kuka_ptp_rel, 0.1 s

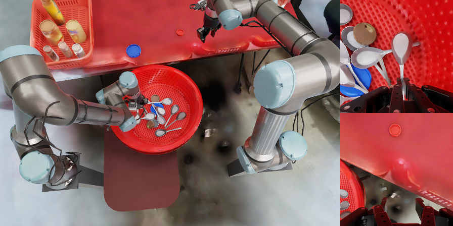R joints 101 -71 91 -110 -90 -198, 571 -250 166, 0 0 -100, 49 -87 0, 54. L joints 28 -60 125 -154 -90 -55, 342 138 -87, 0 0 -100, 13 99 0, 8. Camera -151 -7 1116, 34 -2 -94, -9 -100 -1

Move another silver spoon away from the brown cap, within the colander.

R: PTP_REL {A1 0.00, A2 -0.05, A3 0.04, A4 0.00, A5 0.00, A6 0.00}
R: GRIP(54.7)
L: GRIP(0.2)
